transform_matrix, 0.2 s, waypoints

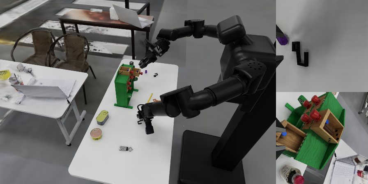R 570 -119 270, 65 36 -67, 51 -86 3, 23. L 498 157 45, 28 -50 -82, 88 48 0, 32. Camera 330 950 1042, 17 -70 -69, -97 -24 0
right matrix: 0.572 0.507 0.645 0.570 0.359 -0.861 0.360 -0.119 0.738 0.026 -0.674 0.270; gripper: 0.023
left matrix: -0.395 0.877 0.275 0.498 0.720 0.481 -0.499 0.157 -0.570 0.001 -0.821 0.045; gripper: 0.032

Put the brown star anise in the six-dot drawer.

right matrix: 0.563 0.513 0.648 0.582 0.362 -0.858 0.365 -0.107 0.743 0.029 -0.669 0.272; gripper: 0.000
left matrix: -0.394 0.876 0.276 0.498 0.721 0.481 -0.499 0.157 -0.570 0.002 -0.821 0.045
